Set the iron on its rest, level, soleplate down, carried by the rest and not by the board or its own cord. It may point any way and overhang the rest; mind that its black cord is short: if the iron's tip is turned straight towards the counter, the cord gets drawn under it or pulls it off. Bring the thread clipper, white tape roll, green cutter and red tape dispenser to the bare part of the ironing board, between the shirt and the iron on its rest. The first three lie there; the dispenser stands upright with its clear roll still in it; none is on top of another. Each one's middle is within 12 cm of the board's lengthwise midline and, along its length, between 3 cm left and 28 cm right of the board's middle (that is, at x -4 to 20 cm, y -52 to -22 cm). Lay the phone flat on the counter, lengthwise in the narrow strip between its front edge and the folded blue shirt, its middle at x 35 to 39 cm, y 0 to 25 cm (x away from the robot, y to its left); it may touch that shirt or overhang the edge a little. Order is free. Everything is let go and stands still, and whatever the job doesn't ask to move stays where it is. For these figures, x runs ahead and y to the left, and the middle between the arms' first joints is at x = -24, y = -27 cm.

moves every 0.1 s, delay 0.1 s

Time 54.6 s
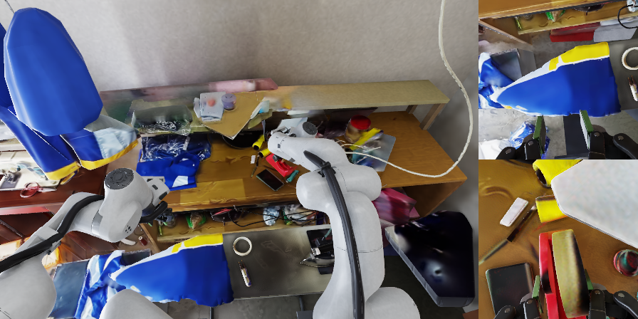C548 R547753475476591534582500557050e562642349 L420709358499599517600500507048e397626231

hold
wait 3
R499494487500497500490
R499490475500493500490
R497490464500489501490
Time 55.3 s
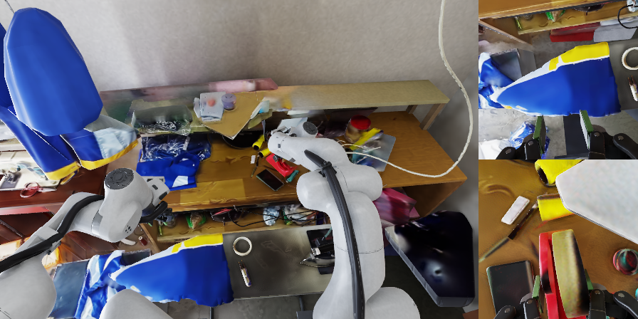C548 R547751473476591533580499560050e563640347 L420709358499599517600500507048e397626231

R497494463500486501490
R497500464500486501490
R496500465500488501490
R494498465501488501490
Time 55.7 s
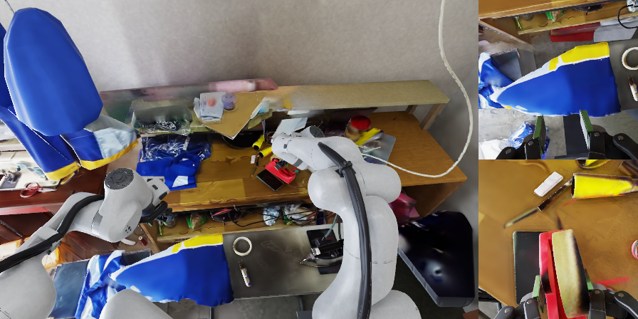C548 R545749458470591528567500574050e567630340 L420709358499599517600500507048e397626231

R494498464501488501490
R495499464500489501490
R496499465500489501490
R496499465500489501490
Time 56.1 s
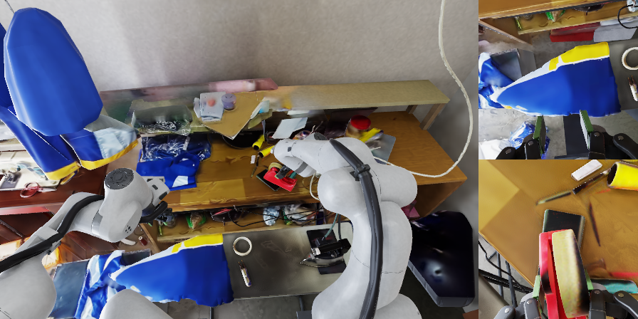C548 R543749443465591522554500584050e570623334 L420709358499599517600500507048e397626231

R495499464500489501490
R495499463500489500490
R495498464500488501490
R495498464500488501490
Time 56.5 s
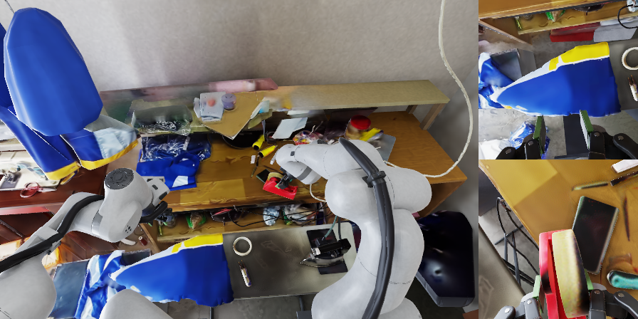C548 R542749430462591517541500591050e571618328 L420709358499599517600500507048e397626231

R496499465500489501490
R495499465500489500490
R494499464500489501490
R495498465500489501490
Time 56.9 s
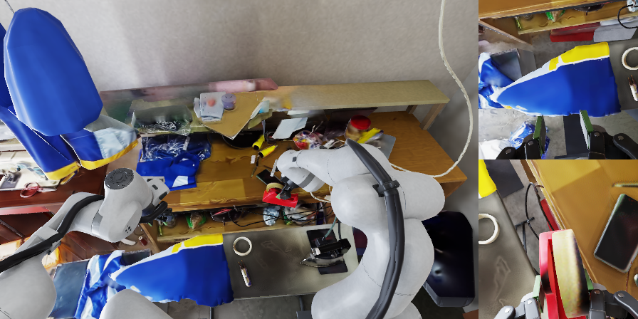C548 R540749414460591509522500598050e572613320 L420709358499599517600500507048e397626231

R496498465500489501490
R495499464500489501490
R494499464500488501490
R496503465500487501490
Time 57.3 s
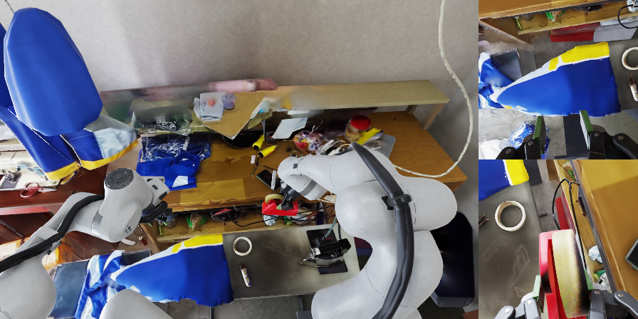C548 R538749399459591502505500600050e571610313 L420709358499599517600500507048e397626231

R495505466500487501490
R496512469500489501490
R496517471500491500490
R497524477500496500490
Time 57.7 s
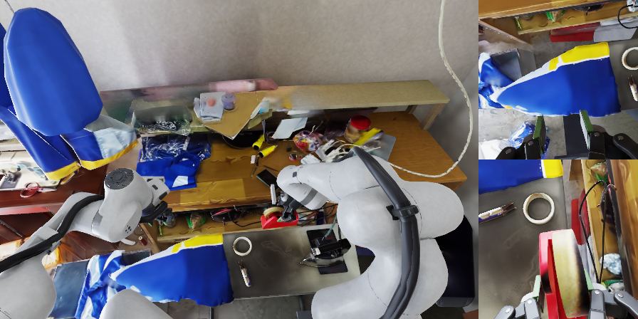C548 R536753385459591495487500599050e570608310 L420709358499599517600500507048e397626231

R496529482
R496533488
R497534492
R497533495
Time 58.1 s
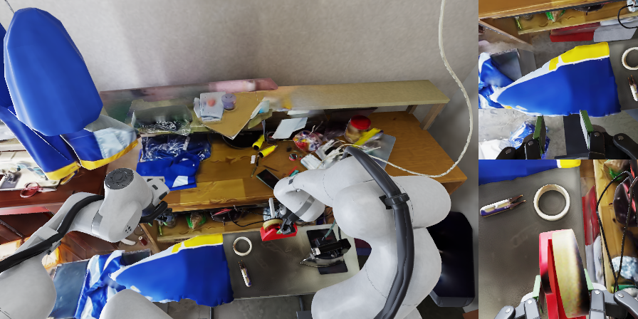C548 R536765378459591493485501599050e570611316 L420709358499599517600500507048e397626231

R497529496
R498520497
R498515498
R498513499
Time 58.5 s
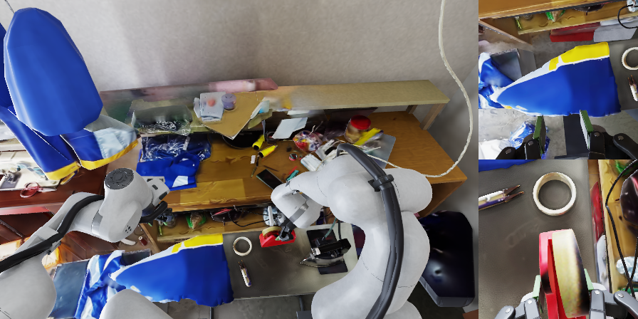C548 R535776376459591494485500599050e571617326 L420709358499599517600500507048e397626231

R498515498
R499513498
R498507499
R498505500
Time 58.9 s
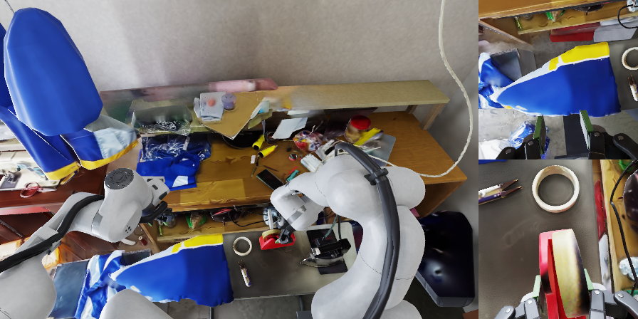C548 R535781375459591494485500599050e572620331 L420709358499599517600500507048e397626231

R498506500
R499507500
R499507500
R498506501
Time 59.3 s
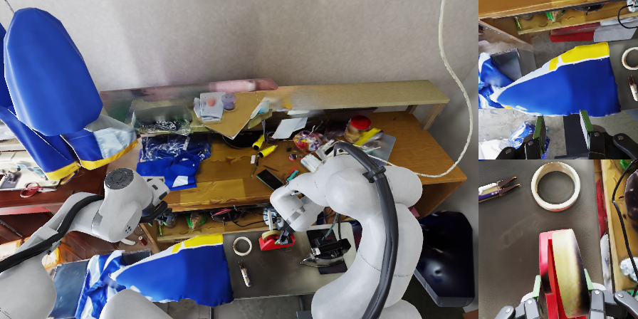C548 R535783375459591494485500599050e572622333 L420709358499599517600499507048e397626231

R498505500
R498503500
hold
hold
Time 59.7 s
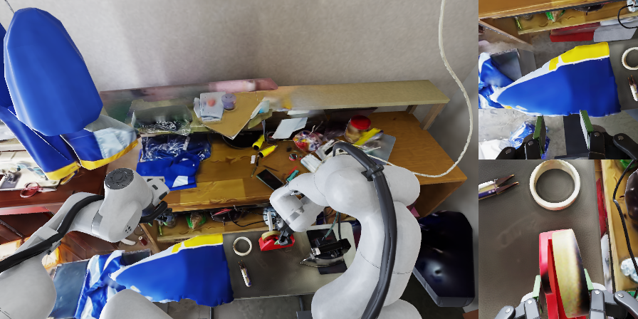C548 R535785375459591494485500599050e573623334 L420709358499599517600499507048e397626231

hold
hold
hold
hold
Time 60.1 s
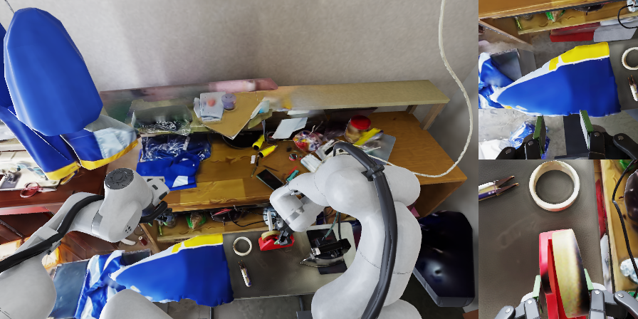C548 R535785375459591494485500599050e573623334 L420709358499599517600499507048e397626231

R500500499500500500526
R500500500500500500526
R500500500500500500526
R500500500500500500520
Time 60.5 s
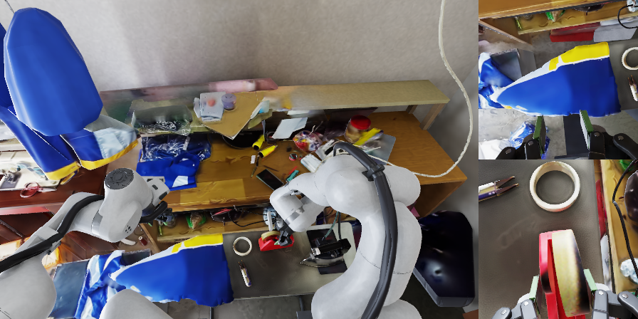C548 R535785375459591494485500599060e573623334 L420709358499599517600499507048e397626231

R500486499500500500511
R501472499
R501454499
R502449499
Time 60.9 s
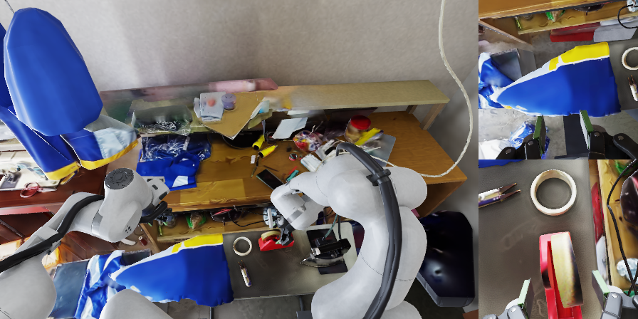C548 R535777376458591495486499599076e572618328 L420709358499599517600499507048e397626231

R504459508499496498500
R508471516500493496500
R511485524500493495500
R511489527500494496500
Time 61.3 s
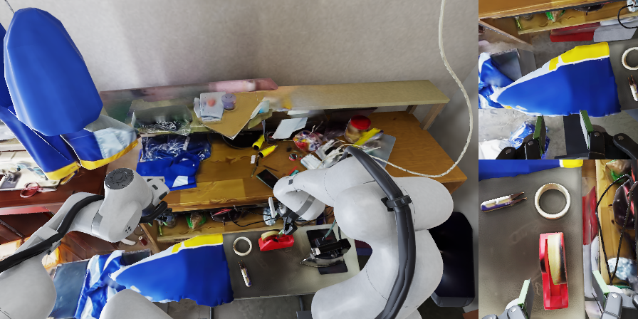C548 R537761380462592493479499598076e570610314 L420709358499599517600499507048e397626231

R511492530501493495500
R511496531501491495500
R511499531501491495500
R512499532502492495500
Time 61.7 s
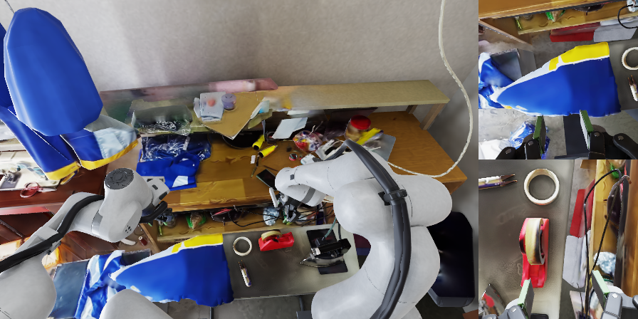C548 R541757393469594491468498595076e571611317 L420709358499599517600499507048e397626231

R513499532502493495500
R511499530501493495500
R511499532501493495500
R512499533502493495500
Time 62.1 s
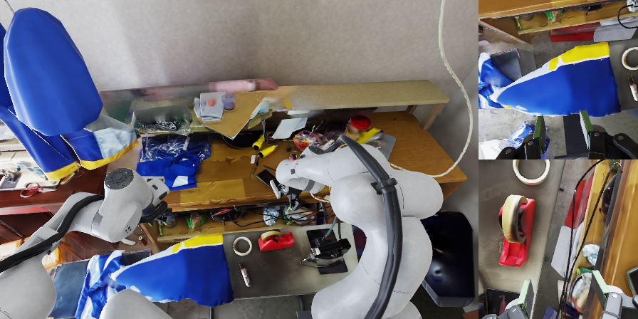C548 R546756406476597491457498590076e572615323 L420709358499599517600499507048e397626231

R512500532502492496500
R511500531502492496500
R512499532501493495500
R512499532501493495500
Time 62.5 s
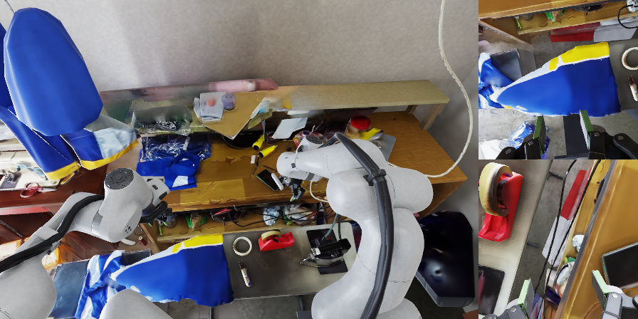C548 R551755419482598492447497585076e573620330 L420709358499599517600499507048e397626231

R511499532502493495500
R512500532502492495500
R512501532502492495500
R511501533501493496500
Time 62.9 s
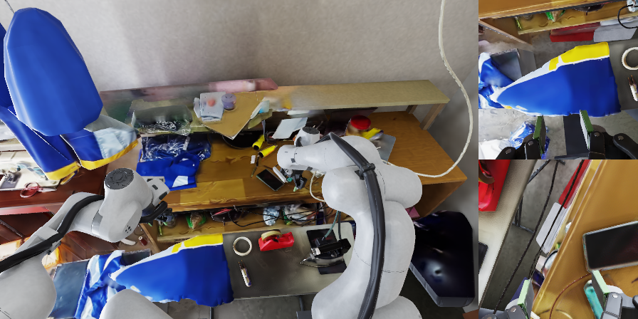C548 R556755432489599494438498579076e573625336 L420709358499599517600499507048e397626231

R512502533502493496500
R512503531502492495500
R507503519501495497500
R505504516501497498500
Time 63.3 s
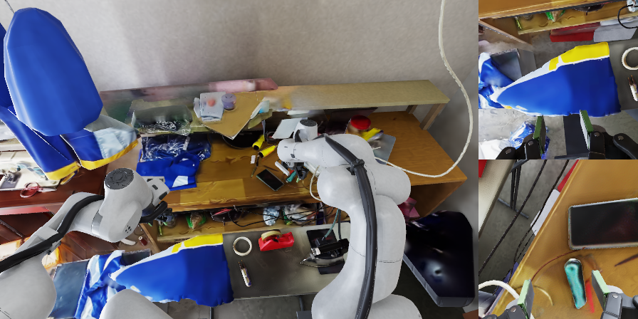C548 R560755444495600496430499572076e573632342 L420709358499599517600499507048e397626231

R507503517502496498500
R508504520502495497500
R505505513501497498500
R503504510501498498500
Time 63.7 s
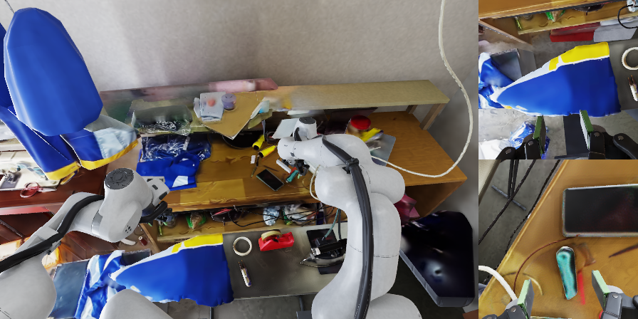C548 R563756450497600498427499568076e573636346 L420709358499599517600499506048e397626231

R503502509501498498500
R503503509501498498500
R503504508
R503503507501498499500
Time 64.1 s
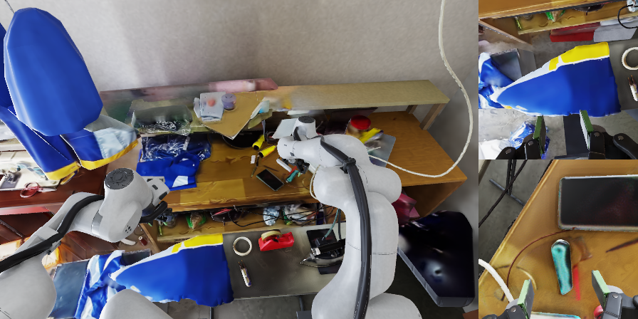C548 R564757454499600499425500566076e573639347 L420709358499599517600499506048e397626231

R503503508501497499500
R503503508
R503503506
R502502503
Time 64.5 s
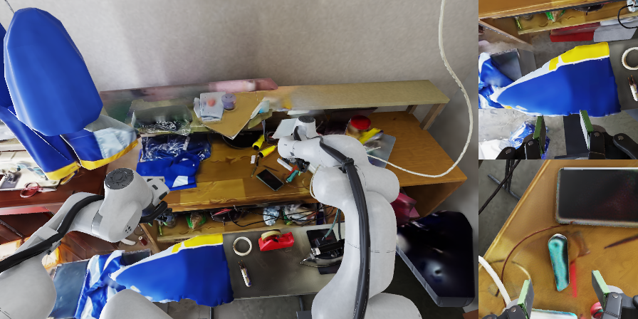C548 R565758456499600500423499564076e573641348 L420709358499599517600499506048e397626231

R500500500
R500500500
hold
R501511500500500499474
R501519500500500499474
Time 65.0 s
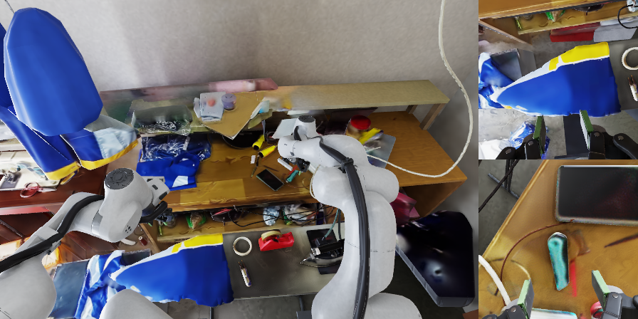C548 R565758457499600500423500564075e573641349 L420709358499599517600499506048e397626231

R501521501500500499476
R501515502501500499487
R500509502
R500510501
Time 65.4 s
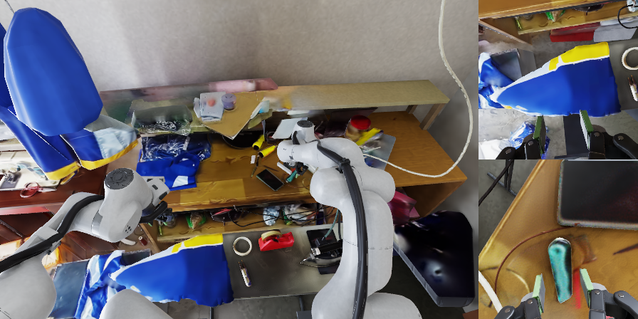C548 R565765456500600500423500564050e573645351 L420709358499599517600499506048e397626231

R501509501
R501506502
R500505502
R500508501
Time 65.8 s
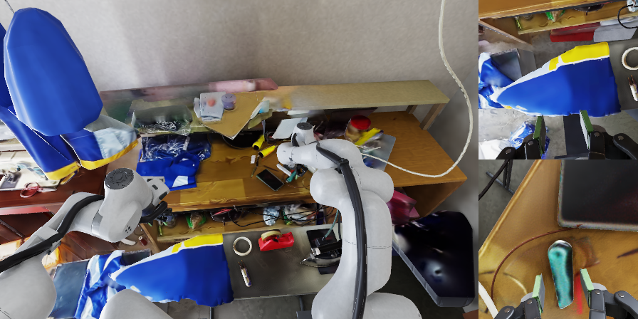C548 R565768456500600500423500564050e573646352 L420709358499599517600499506048e397626231

R500510501
R500507501
R500502502
hold
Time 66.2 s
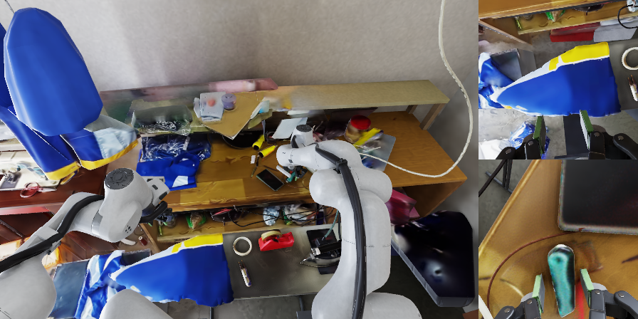C548 R565771456500600500423500564050e573647352 L420709358499599517600499506048e397626231

hold
hold
hold
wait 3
R500501500500500500460
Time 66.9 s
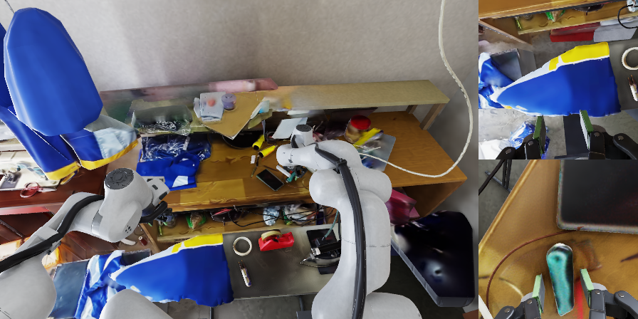C548 R565771457500600500423500564050e573648352 L420709358499599517600499506048e397626231

R500500500500500500460
R500500500500500500460
R500500500500500500463
R500500500500500500471
